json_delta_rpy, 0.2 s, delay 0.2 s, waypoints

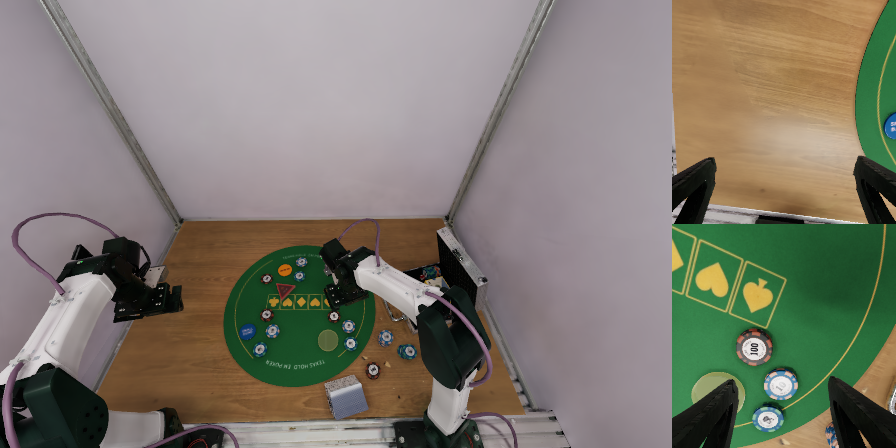R 320 -95 91, 17 5 -98, 37 -93 1, 57. L 267 384 159, 16 3 -99, 17 -98 0, 88. Camera -64 -50 817, 69 -3 -72, -3 -100 1

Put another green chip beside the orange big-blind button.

{"right": {"position": {"x": -48.2, "y": -47.4, "z": 11.7}, "rotation": {"roll": -0.8, "pitch": 4.0, "yaw": 1.0}, "grip": 0.65}, "left": {"position": {"x": -0.5, "y": -0.3, "z": 0.3}, "rotation": {"roll": 0.0, "pitch": -0.2, "yaw": -0.2}}}
